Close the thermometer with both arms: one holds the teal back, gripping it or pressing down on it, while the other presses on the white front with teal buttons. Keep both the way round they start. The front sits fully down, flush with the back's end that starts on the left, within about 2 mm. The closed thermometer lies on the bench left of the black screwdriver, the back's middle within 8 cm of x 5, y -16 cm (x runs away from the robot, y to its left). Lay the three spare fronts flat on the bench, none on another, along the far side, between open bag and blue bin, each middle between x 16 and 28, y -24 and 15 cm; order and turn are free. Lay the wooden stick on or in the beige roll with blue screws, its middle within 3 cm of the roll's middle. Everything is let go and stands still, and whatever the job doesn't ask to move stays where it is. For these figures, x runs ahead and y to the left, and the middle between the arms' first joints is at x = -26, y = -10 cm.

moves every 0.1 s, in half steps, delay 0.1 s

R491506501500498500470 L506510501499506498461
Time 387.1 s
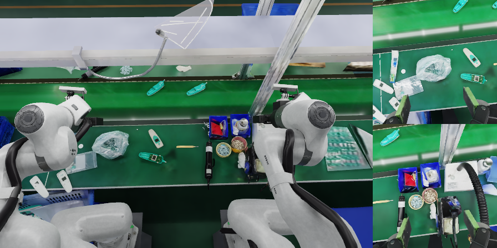C559 R589690375499588548600500502088e577646224 L412689369497588548600501505087e436645221

R481512504497498499470 L511522502501510497461
R454530507494494499473 L525552505499524491464
R435542511492490498484 L533572506499534488474
R411560515489486498493 L547600509499546484483
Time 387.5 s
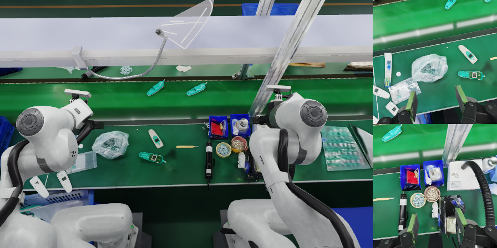C559 R581696376498589545600499507058e579643227 L417698369508588546599497489057e429644222

R398568517486486497500 L554614511500554483491
R387572520486484497500 L558626511499558481500
R387572520486484497500 L555622513499558481500
R389572519486484497500 L545606512500558490500
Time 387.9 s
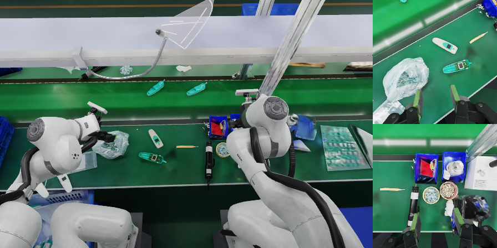C559 R556712379495594534598498521058e581632242 L430726370538586534582485445049e410637235

R387572520484484499500 L540594511503558498500
R387572520484484499500 L533582509505558507500
R389572519484484499500 L529578507504558509500
R389574519486484497500 L526578509505558511500
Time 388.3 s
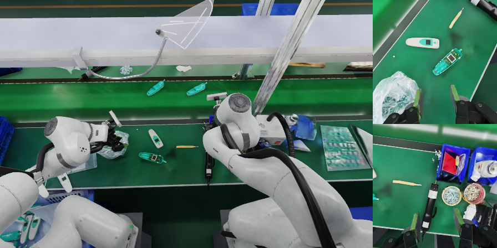C559 R536726382493597524595499532058e579623262 L437742371545587520556489418049e399630254

R389576519486484497500 L526578509505558511500
R390578520492488498500 L527580508506556513500
R390576520498490501500 L528578509506556513500
R392578519504490502500 L528578509505556511500
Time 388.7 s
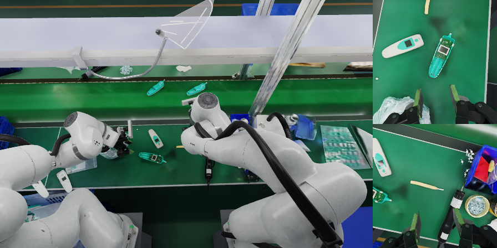C559 R510744385492598517591500542058e569620289 L443760372541591502512497401049e400625282

R393580518504490502500 L526578509505556511500
R393582521506492501500 L521568510504548509500
R393582521506492501500 L517558507503540508500
R394582520506492501500 L509538506503526505500
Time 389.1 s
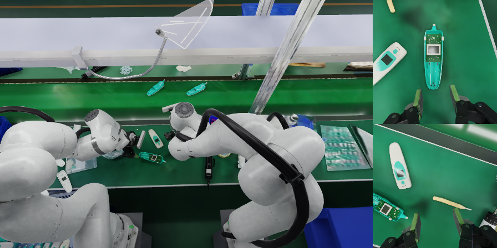C559 R491758388489598519588500547058e559624309 L448771372535593492481499402049e406624299

R397580520504492502500 L503526505502516503500
R414568520504492502500 L496512501501508502500
R428556516504494502500 L499504503
R456534511
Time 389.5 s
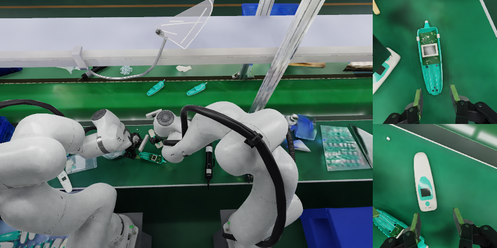C559 R472774391487597521585501552058e549634325 L448775373533594491474500403049e408625305

R470522506503498501500
R488508504
R497502502
hold
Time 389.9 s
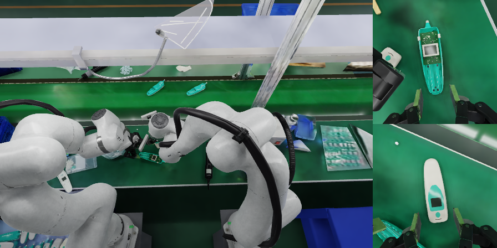C559 R469775392486597522585500553058e546637327 L448775373533594491474500403049e408626305

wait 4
R500508500 L502508499
R500516500 L504516499
R498526501 L508522502
R498526504 L508522502
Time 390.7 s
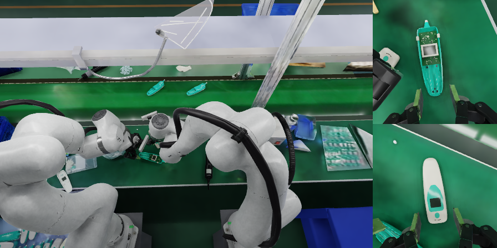C559 R470778392486597522585500553058e545638328 L449777373533594491474500403049e406627307

R498520504 L504520502
R498516504 L504518502
R498514501 L504514502
R497516502 L504514502
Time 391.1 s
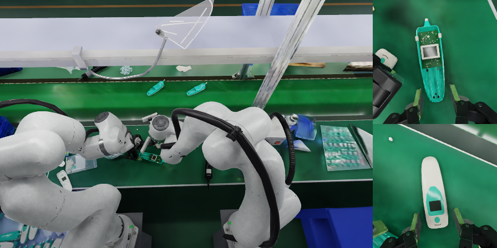C559 R470781392486597522585500553058e543640330 L450781373533594490474499403049e404629311

R497516502 L501514502
R497514502 L501514502
R497508502 L501506502
hold
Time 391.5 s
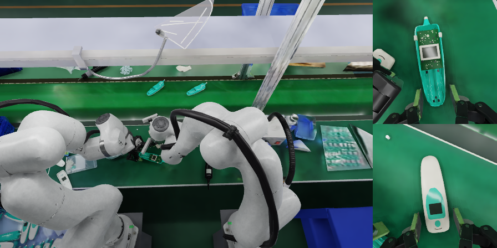C559 R469784393486597522585500553058e542641331 L450783372533594490474499403049e403630313

hold
hold
hold
R500502500500498500460 L501500502500500500460
R500500500500498500460 L500500500500500500460
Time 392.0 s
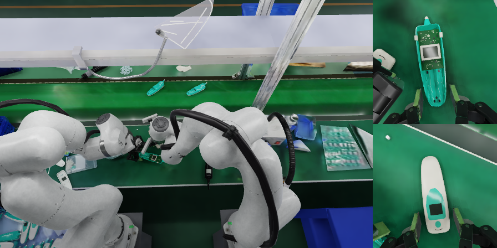C559 R469784393486597522585500553055e542641331 L450783373533594491474500403045e403630313

R501500502500500500460 L500500500500500500460
R500500500500500500460 L500500500500500500464
R500500500500500500461 L500500500500500500468
R500500500500500500461 L500500500500500500468
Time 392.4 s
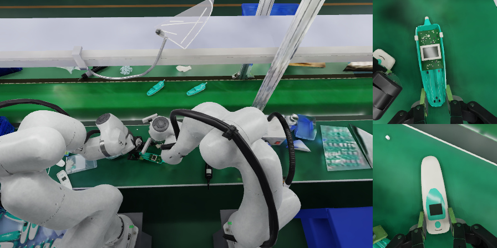C559 R469784393486597522585500553040e542641331 L450783373533594491474500403032e403630313

R500500500500500500461 L500500500500500500468
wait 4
R500490500
R500480500
R511454502
R524436500
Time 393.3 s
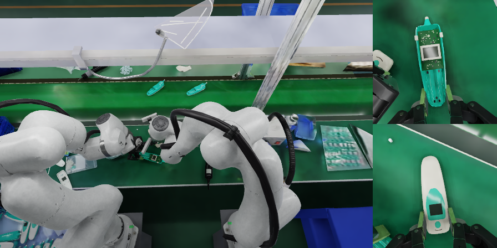C559 R469780393486596522585500553040e545639330 L450783373533594491474500403032e404630313

R553450502499480498490 L500490500
R570476503499460498490 L500480500
R582498509497450502490 L518462495500496500490
R580494513499446503490 L534450489
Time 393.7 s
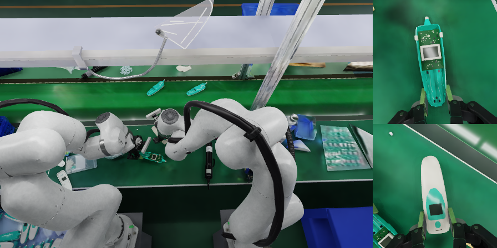C559 R482774396482597518569499572040e556634328 L451779373534594491475500403032e406628310

R578492507498446501490 L576466479500482500490
R577494505498446501490 L603486473498466501490
R578496507497446499490 L628500470503460501490
R576496508498446501490 L627500473503460501490
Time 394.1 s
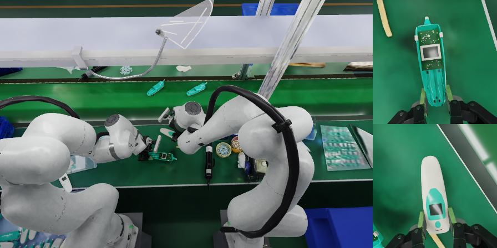C559 R501772398476597509530499595040e575633332 L474775367534594499498500400032e415625309

R572496506498446501490 L606506480500468500490
R572496506497448502490 L592510482500476500490
R559496505497458499490 L549524493500488500490
R546496507498466501490 L520534498
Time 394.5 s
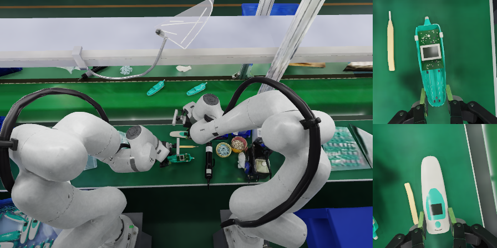C559 R514772400474597500499500600040e587634333 L489777364533594504512500401032e422627315

R524496500500476500490 L499532503
R516498499498486501490 L502520503
R507500500500494500490 L502512503
L503512501
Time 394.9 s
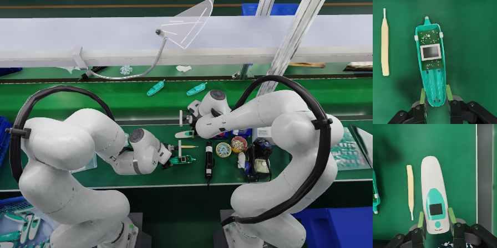C559 R518772401474597497488500599040e592636333 L488782364533594504512500401032e424630321

L506508501
L503502501
L503500501
hold
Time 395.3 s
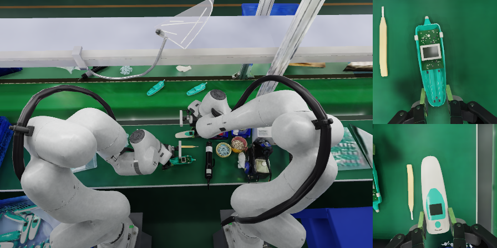C559 R518772401474597497487500599040e592636333 L489783364534594504512500401032e424630322

L503500501500500500515
L503500501500500500515
L503498501500500500515
L502498499500500500509
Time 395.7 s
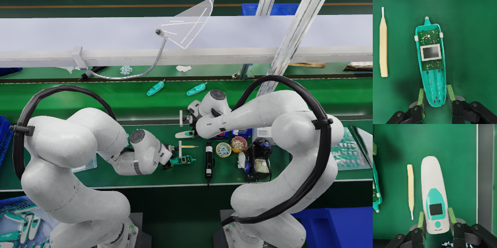C559 R518772400474597497487500599040e592636333 L489783364534594504512500401046e422631323

R498500490 L500498500502500489500
R496500481 L500498500502500479500
R489500456 L498500501505500462500
R486498441 L503498501506500452500
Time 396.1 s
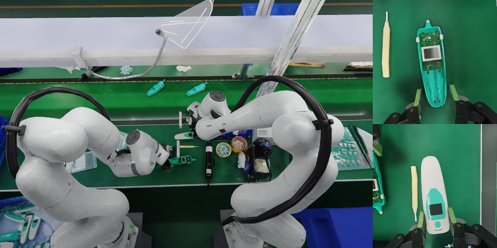C559 R517772397474597497487500599040e591634331 L489783364545589505512500401047e409638326

R483500429 L504496499506500459500
R485500433500502500490 L500500500504500471500
R490500454 L503502501502502489500
R493498473 L507500500
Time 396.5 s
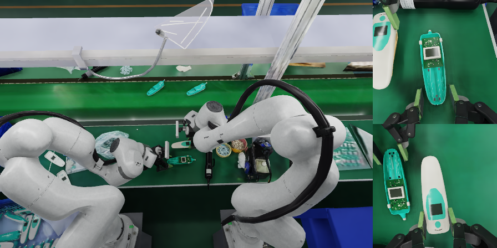C559 R513772383474597497488500599040e589631327 L489782364565576508512499401047e384653329

R500498493
hold
hold
hold
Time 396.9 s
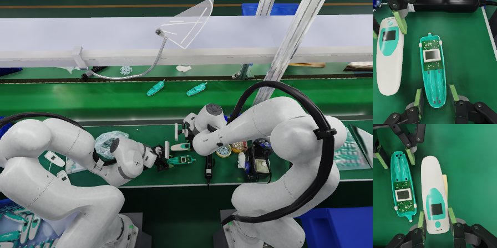C559 R513772382474597497488500599040e588630325 L490782364565576508512500401047e383655329

hold
hold
hold
hold
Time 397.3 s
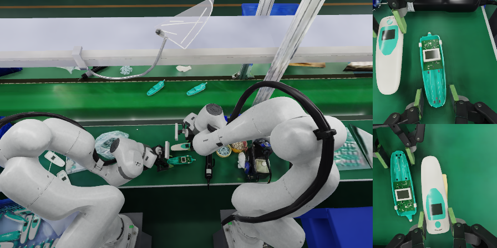C559 R513772382474597497488500599040e588630325 L489782364564576508512500401047e384654329

L500500500500500500460
L500500500500500500460
L500500500500500500460
L500500500500500500465
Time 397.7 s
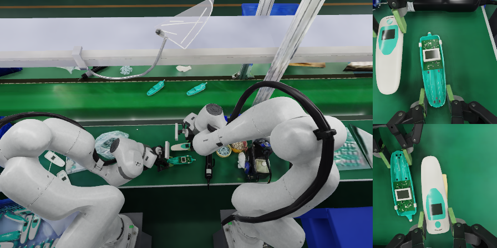C559 R513772382474597497488500599040e588630325 L489782364564576508512500401032e384654329

L500500500500500500468
L500500500500500500468
L500500500500500500468
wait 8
R501502487
R503504476
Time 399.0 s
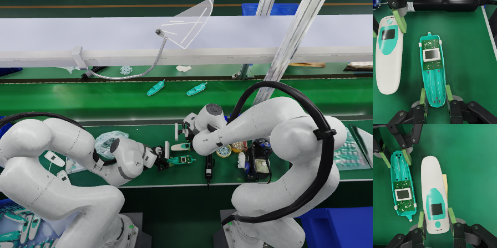C559 R513772381474597497488500599040e588629324 L489782364564576508512500401032e384654329

R505506458
R506508449503500501490
R505508448
R502508454
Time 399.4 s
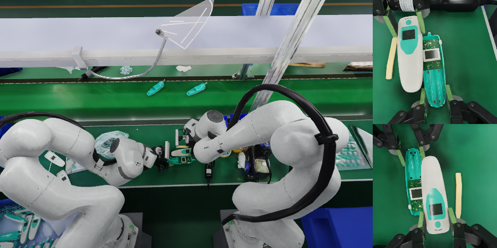C559 R514774372474597498487499599040e587628322 L489782364564576508512500401032e384654329

R500504468502500499490
R490504482
R482504491
R478504496
